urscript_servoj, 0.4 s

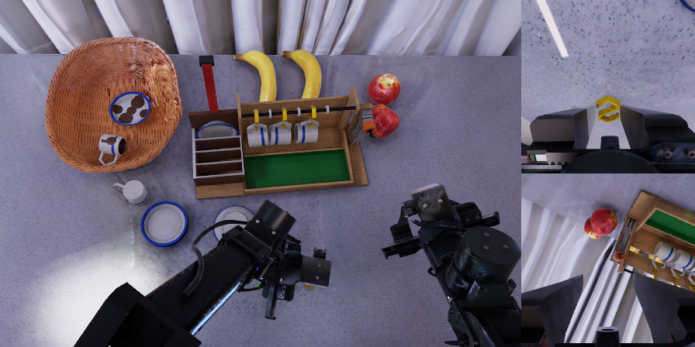R joints -3 64 26 7 3 -25, 342 -278 197, 86 -7 -51, -13 92 -36, 53. L joints -41 121 68 -22 28 62, 260 -68 41, -12 -49 -86, 96 -27 1, 30. Camera 156 18 804, 40 -5 -92, -9 -100 1
servoj([-0.0566, 1.1118, 0.4582, 0.1242, 0.0485, -0.4320]) # right
rq_move(93) # right
servoj([-0.7133, 2.1184, 1.1897, -0.3802, 0.4805, 1.0903]) # left
rq_move(163) # left

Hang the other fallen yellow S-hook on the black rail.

rq_move(94) # right
servoj([-0.6501, 2.0097, 1.1199, -0.1855, 0.5492, 1.4510]) # left
rq_move(255) # left
